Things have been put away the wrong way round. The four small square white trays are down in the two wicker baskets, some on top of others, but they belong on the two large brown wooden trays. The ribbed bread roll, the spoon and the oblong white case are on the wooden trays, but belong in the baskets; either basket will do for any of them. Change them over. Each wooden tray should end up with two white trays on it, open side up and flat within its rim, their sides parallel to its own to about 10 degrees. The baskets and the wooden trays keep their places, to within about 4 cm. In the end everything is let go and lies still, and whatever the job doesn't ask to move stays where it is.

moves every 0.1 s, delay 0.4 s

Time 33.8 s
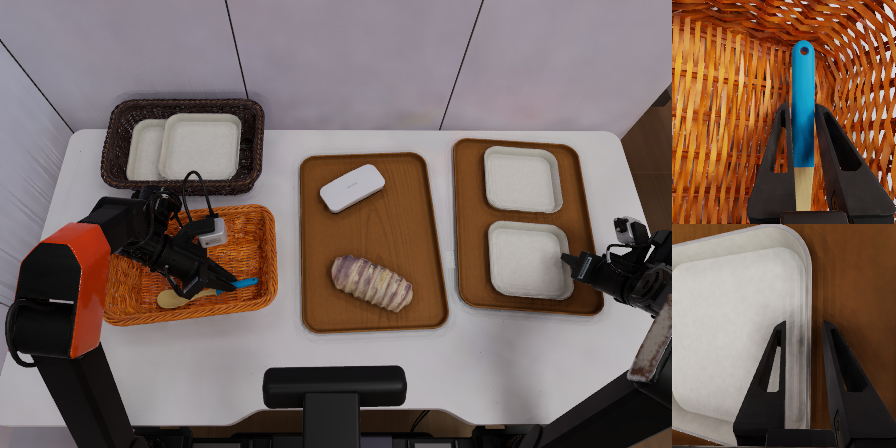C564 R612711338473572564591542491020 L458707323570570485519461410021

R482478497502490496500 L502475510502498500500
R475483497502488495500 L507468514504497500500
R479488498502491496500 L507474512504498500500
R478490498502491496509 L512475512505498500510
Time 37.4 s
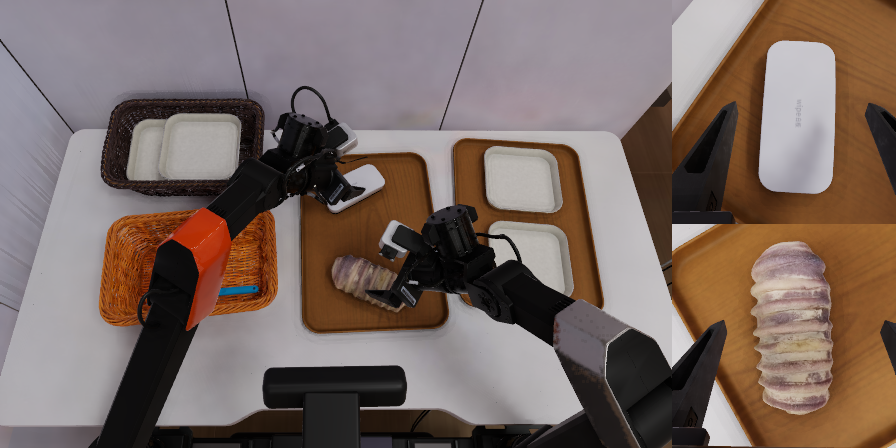C564 R521694325437571532548503588093 L511696375561567542557498418079

R496504499 L501506501
R498504498 L500503500
R498501498
R499501498
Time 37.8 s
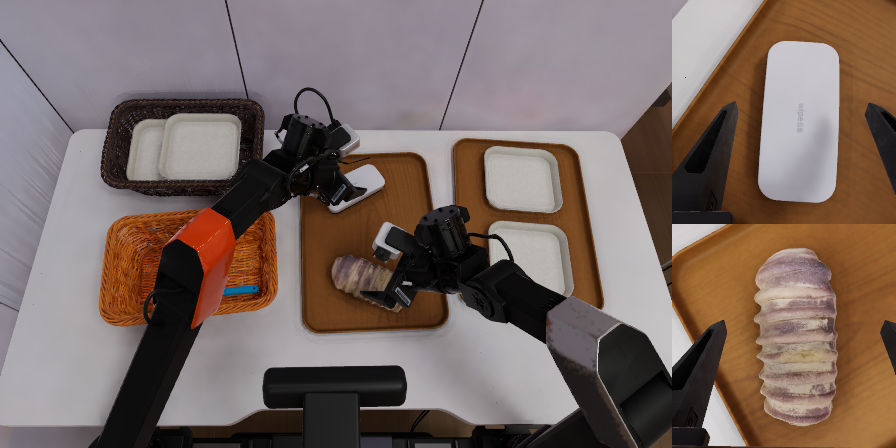C564 R519695325437571531546502589093 L512699376561568542558498418079

hold
hold
hold
hold
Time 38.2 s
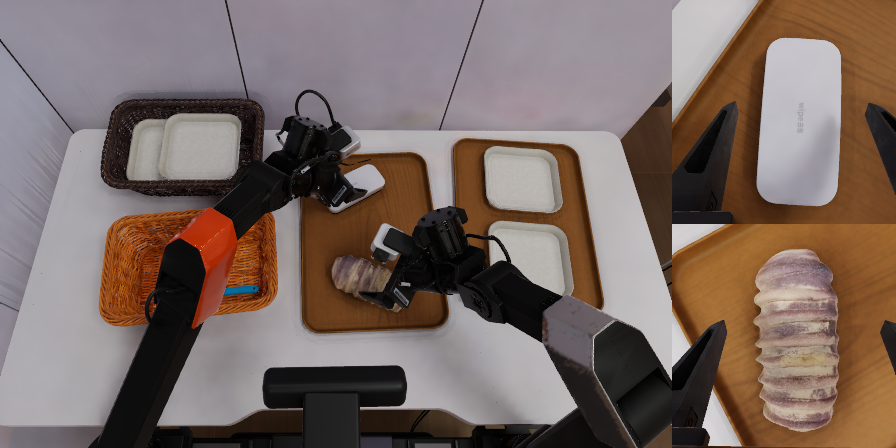C564 R519696325437571531546501589093 L512700376560568541558498418079

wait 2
L499507499499499500500
L498515497499498501500
L497523496
L499524497
L500518499
L500513499
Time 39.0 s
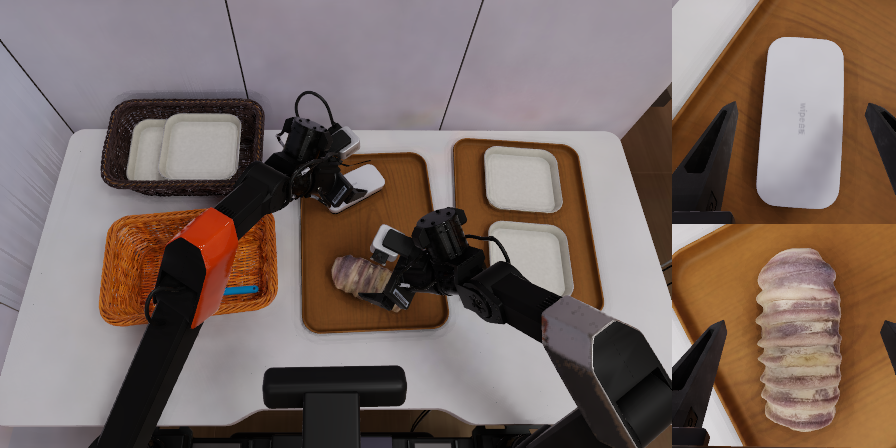C564 R518696325437571531545502589093 L512702376560568542559498419079

L500506500500500500460
L499503499499500500460
L500500500500500500460
L500500500500500500460
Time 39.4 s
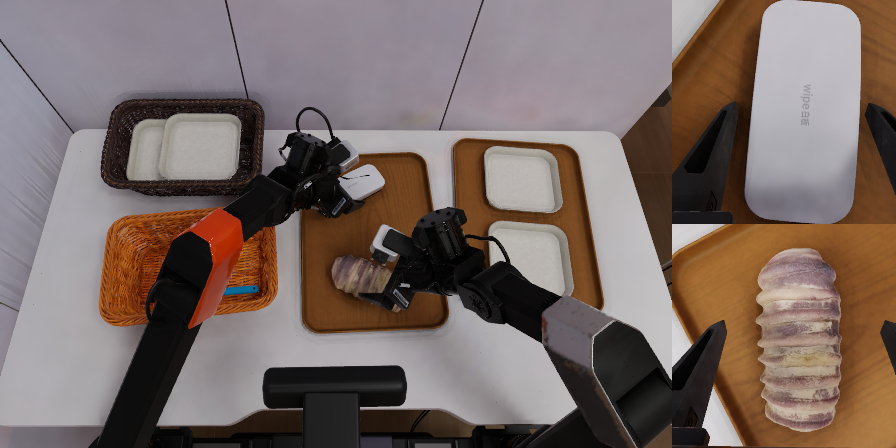C564 R518696325437571531545502589093 L512710375559569542560498420079

L500501500500501500460
L500501500500501500460
L499492500
L499484499
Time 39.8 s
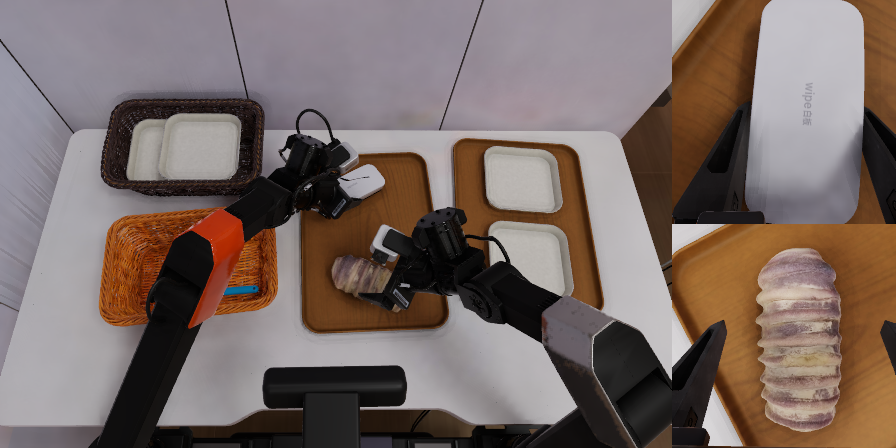C564 R518696325437571531545502589093 L512711375559569542560498420062

L491469495
L484457492501502499490
L477450488502504498490
L472449488503504498490
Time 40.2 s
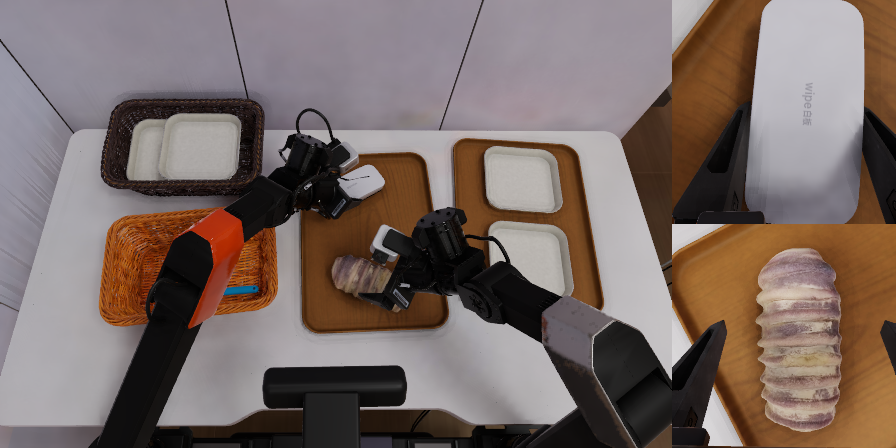C564 R518696325437571531545502589093 L511711375558570541560497420062

L470456486503503498490
L472463485502503498490
L472468484502503499490
L472469485502503499490
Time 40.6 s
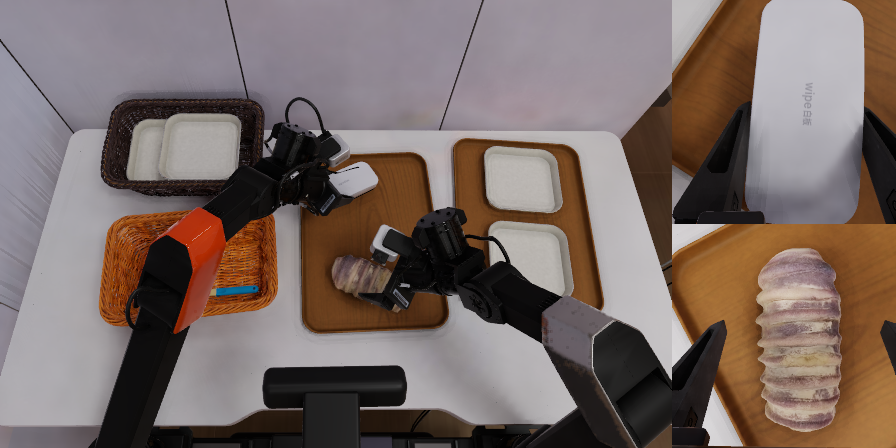C564 R518696325437571531545502589093 L506700370560571537556496417061

L471472484502503498490
L470474484502503498490
L469478483502503499490
L469478483502503499490
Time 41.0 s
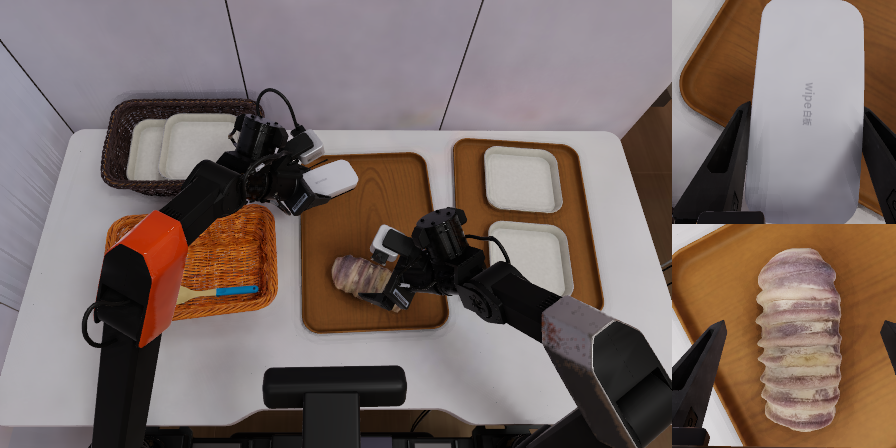C564 R518696325437571531545502589093 L495689364562571535552496415061

L468482482501503499490
L468484482502503499490
L467488482502503499490
L468491481501503499490
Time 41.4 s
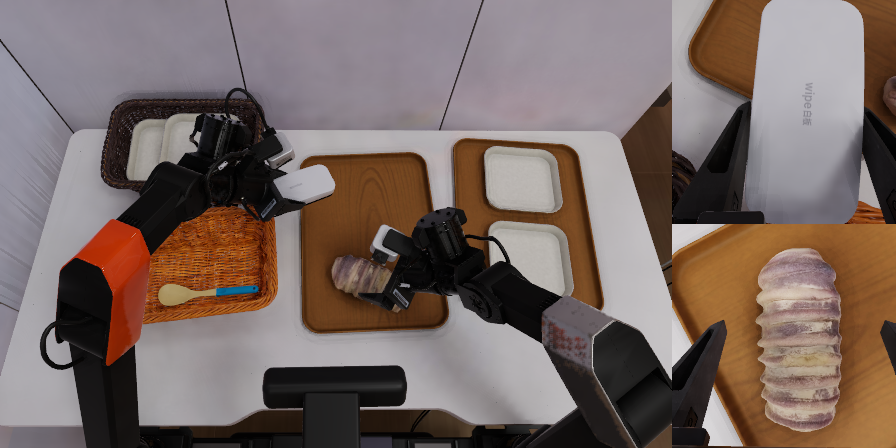C564 R518696325437571531545502589093 L484683358564570532548496412061

L468495481501502499490
L468499481502503499490
L469504480501503500490
L471507481501502500490
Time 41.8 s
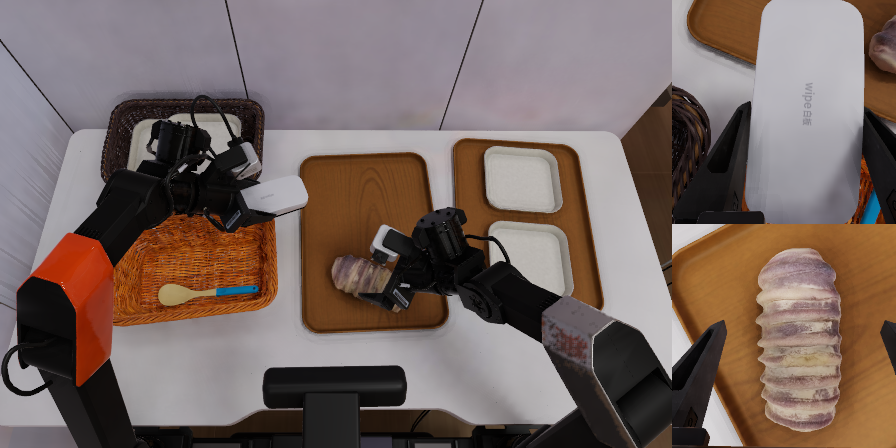C564 R518696325437571531545502589093 L473680350566570528543496410061

L475510482501503500490
L479510484
L484508488500501499490
L488508491501502499490
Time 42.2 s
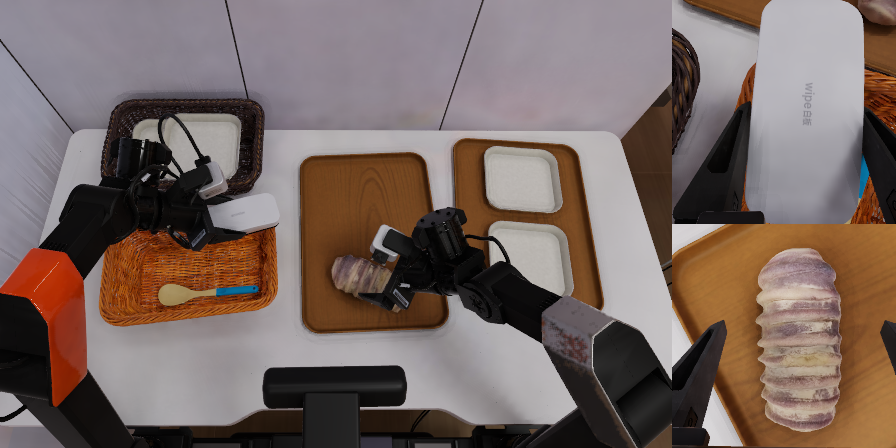C564 R518696325437571531545502589093 L461682343567570525538497407061

L490508494
L493507495
L495505496500501500490
L495503497
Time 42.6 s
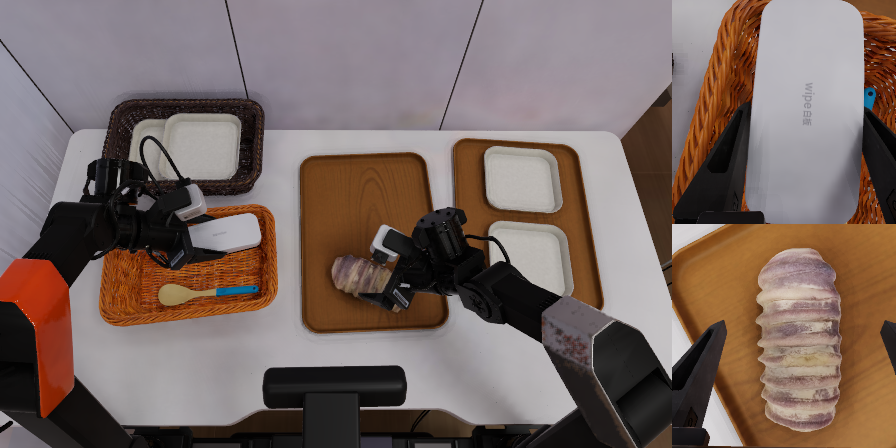C564 R518696325437571531545502589093 L454687337568570522534497406061

L497502498
L498504498
L498505498
L498506499
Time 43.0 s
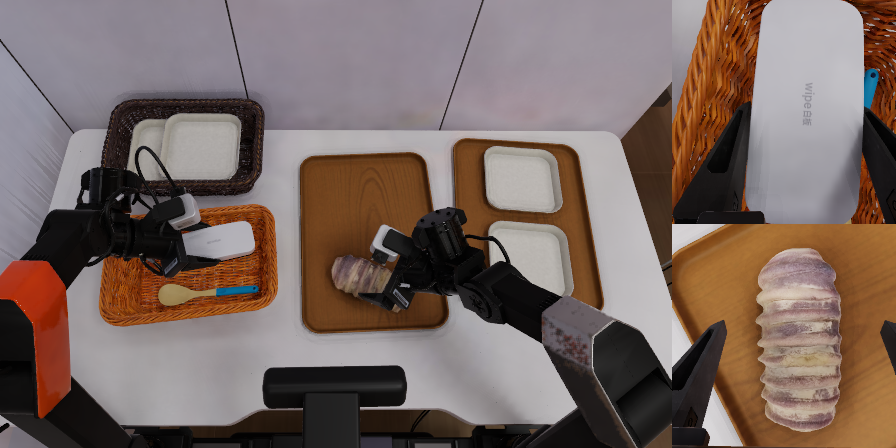C564 R518696325437571531545502589093 L451691335568570522533497406061

L499503500
hold
hold
hold
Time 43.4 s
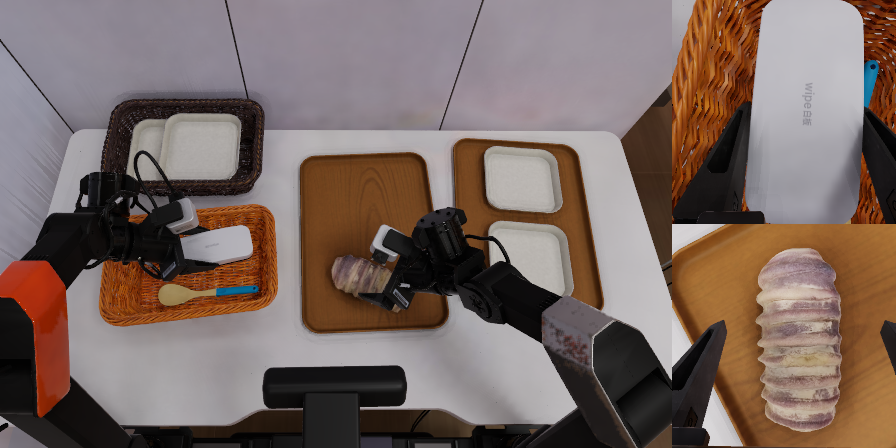C564 R518696325437571531545502589093 L450693334568570521533496406061

hold
hold
hold
R499505501 L499506501501501500490
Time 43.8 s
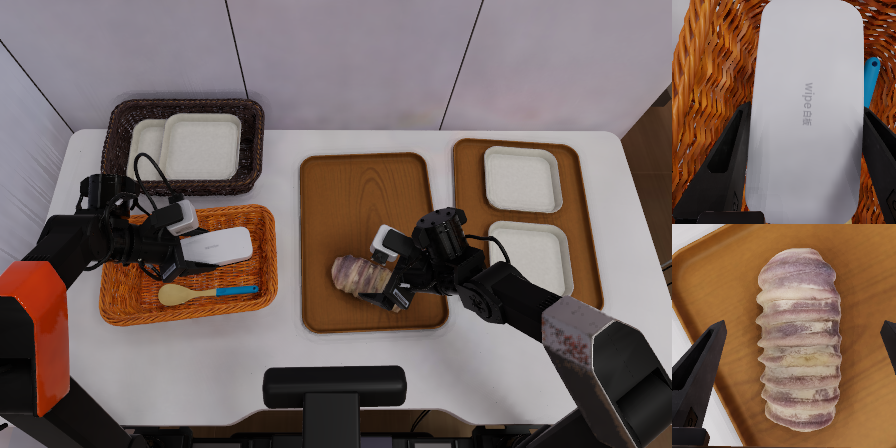C564 R518696325437571531545502589093 L450693334568570521533496406061

R499511501 L499511501
R500522500 L498520500
R500530499499499498500 L499528500
R501530498 L499528499
R501526498 L500525498
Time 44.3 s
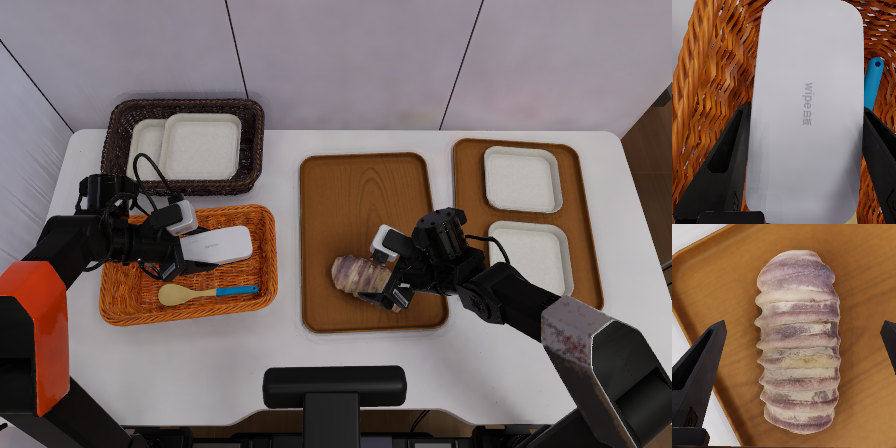C564 R518697325436570531545501589093 L450694334568570522532499405061

R501519499 L500518499
R501514500 L500513499
R501508500499501500460 L500506499500500500516
R501504500499501500460 L500503499500500500516
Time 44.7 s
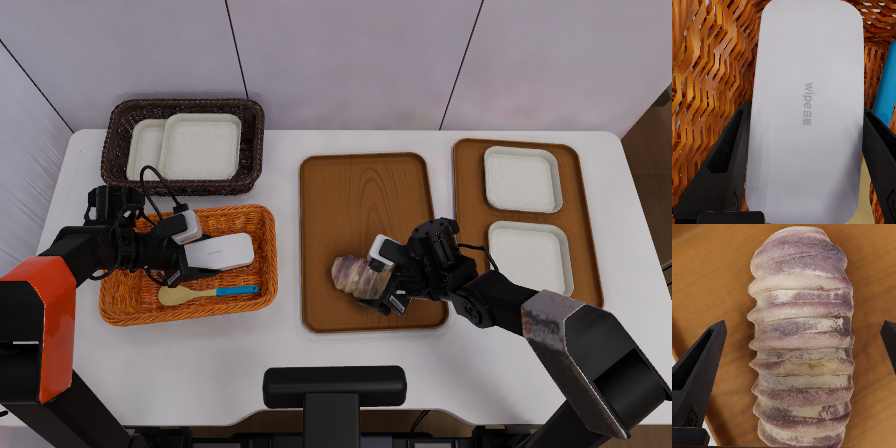C564 R518706325437571531544501590093 L450702335568569522532499405061

R501501500500500500460 L500500499500500500512
R501501500500500500460
R501501501499501500460 L498494499
R501501501499501500460 L497489499
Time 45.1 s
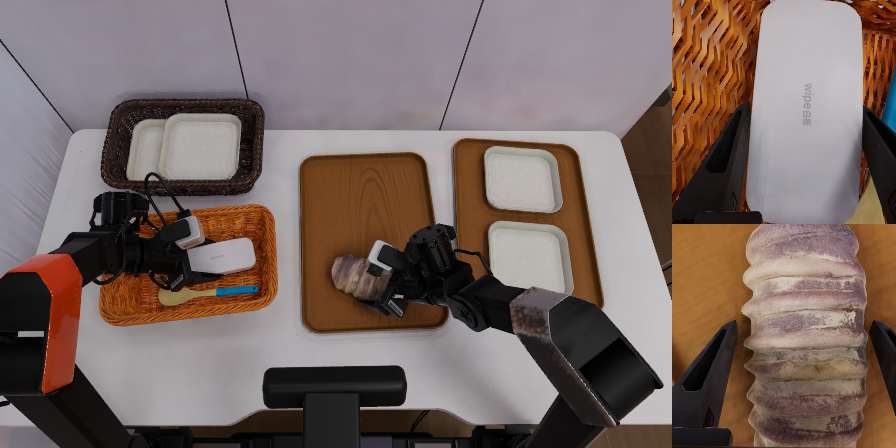C564 R518710325437571530544501590071 L450706335568570522532499405069

L494476501499497500500
L491466502499494500500
R499492501 L487461507500490500500
R499485500 L485460509499486499500
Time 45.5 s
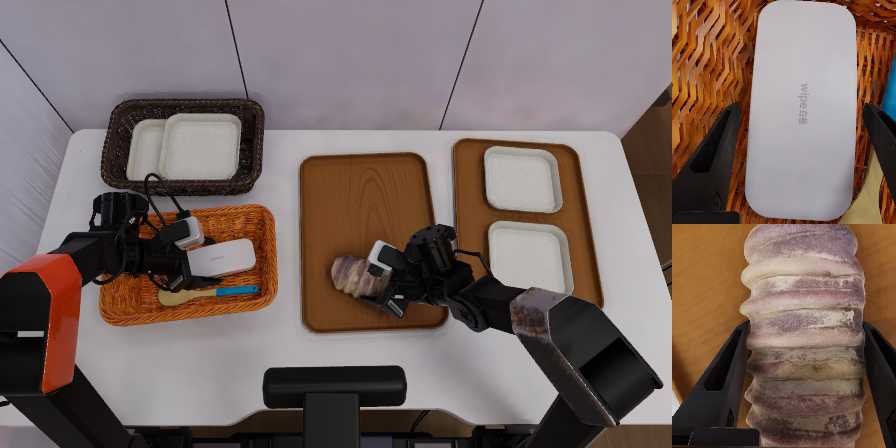C564 R518710325437571530544501590063 L449706334568570521532498405075

R492473502502499501490 L485467512499485499481
R484463504503499502490 L486474513500487500481
R483466504503499503490 L489483510499490500490
R480469504504499503490 L489487513498490500483
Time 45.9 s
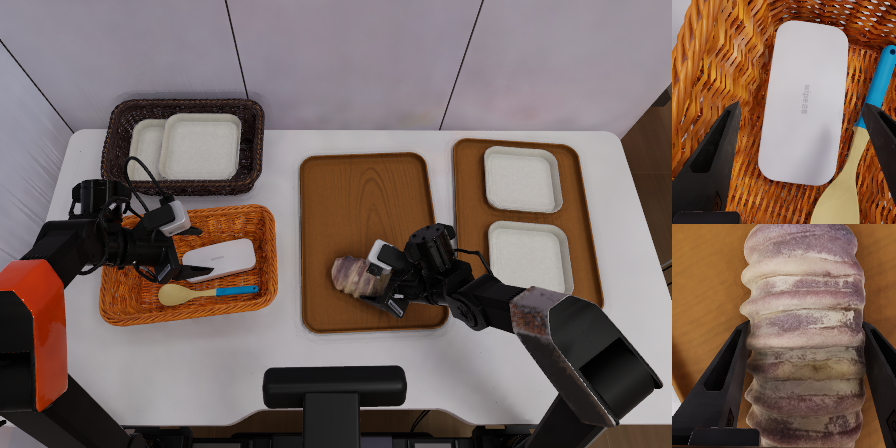C564 R518710325437572529544502590063 L446695335567570525541493409075

R476472504503499503490 L488488517498488499483
R477476503503498503490 L491490515499491499491
R477479504503499503490 L489494517498490499484
R474480503502499502490 L487494523497486499485
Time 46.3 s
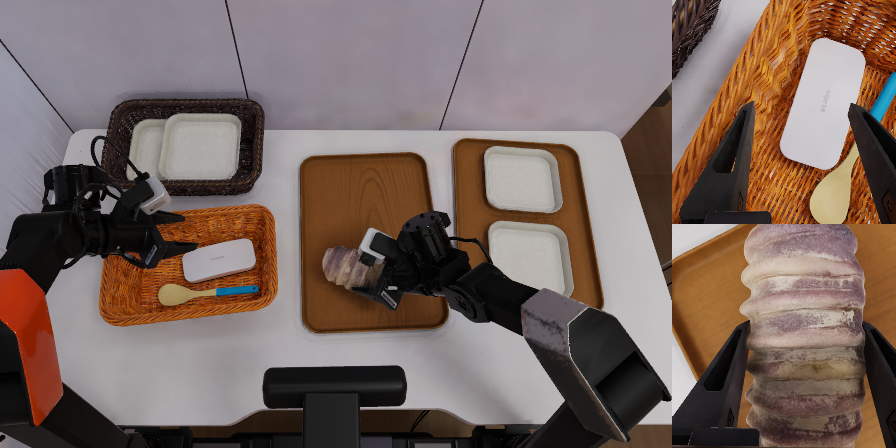C564 R513699326436571530544502590063 L441686340563569535556491418054

R469479503503498503490 L486495527497485498493
R468480504503498503490 L487495528497486498500
R467483503503498502490 L486498528497487498500
R466485503502498502490 L487499529497487498500
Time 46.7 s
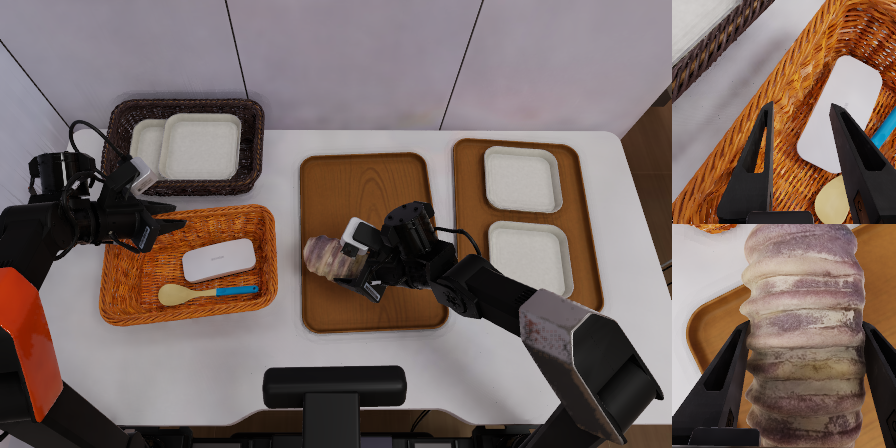C564 R505691326434568531543500590063 L437681346558569543568487428031

R465487503502498503490 L487501529497486498500
R465489504503498503490 L487501530497487497500
R465493503502498502490 L488503529497487497500
R464495503502499501490 L487504530497486498500
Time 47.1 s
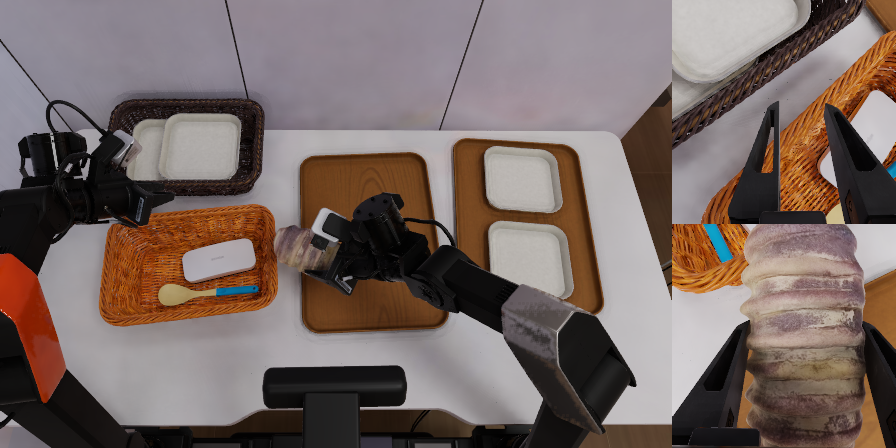C564 R493683328431564532541499591063 L432678356551569551581482444027

R464497503502499501490 L488505529497487497500
R463498502502498502490 L489505530498488497500
R463500503502498502490 L488507530498487497500
R463502503502498502490 L488508530498487497500
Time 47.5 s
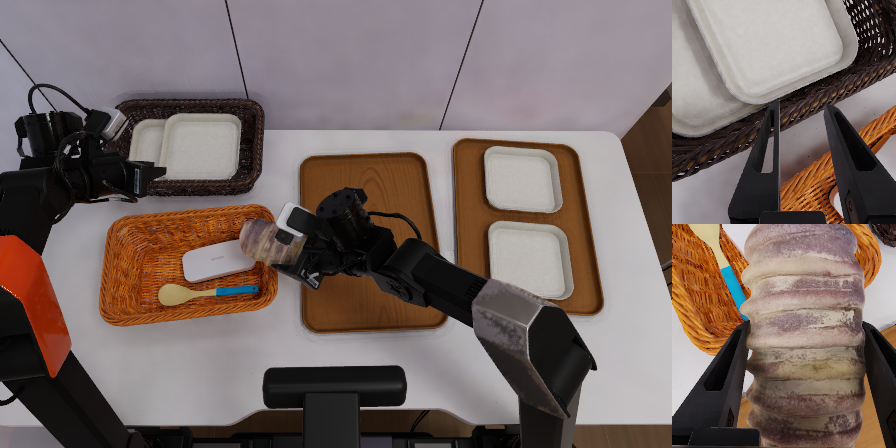C564 R479679329428561533540497592063 L426677367543569559589477461027

R465504503 L490509528498488497500
R470505502501499501490 L492509524498490498500
R476504502 L493509519498492498500
R481505501501499501490 L496509514498494498500
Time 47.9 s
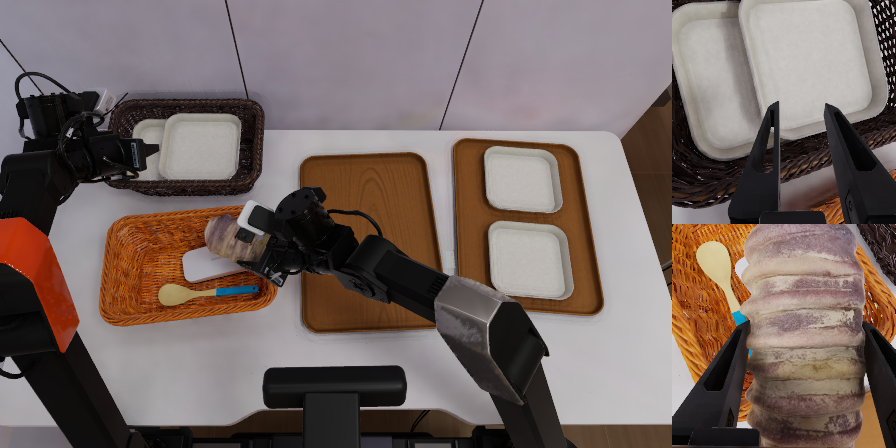C564 R466678330426558533538495592063 L421677378535568565594472479027

R485504501 L497511511498496499500
R488504500 L498510508499497500500
R490502500501499501490 L499508507499497500500
R491502500 L499506506
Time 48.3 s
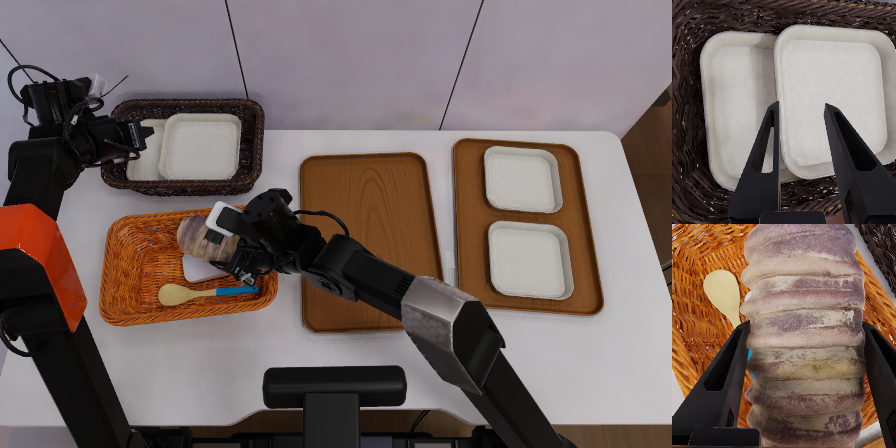C564 R455680330425557533537495593063 L417678386528567569594468492027

R493501500 L500505504499498499500
R494502499 L500506503
R495503499 L500507502
R496505499 L499508502
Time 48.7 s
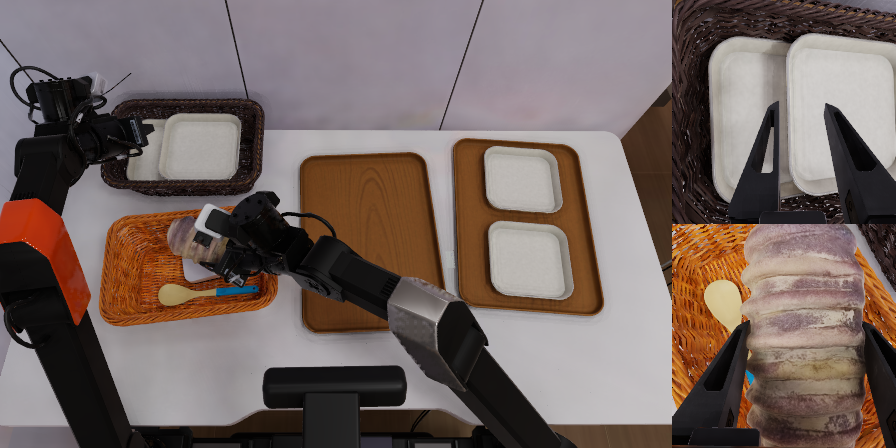C564 R451682331425557533536494593063 L416680389526567569594467496027

R497502499 L500506501
R499501499 L500504500
L500503500
R499498499 L500502500
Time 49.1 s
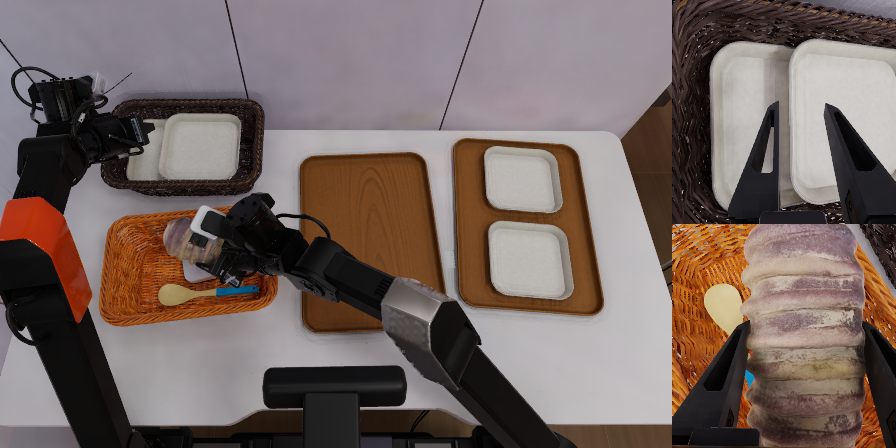C564 R449683331424556533536494593063 L416681390525567570594467497027

R499498499
R499498499
R499498499
hold
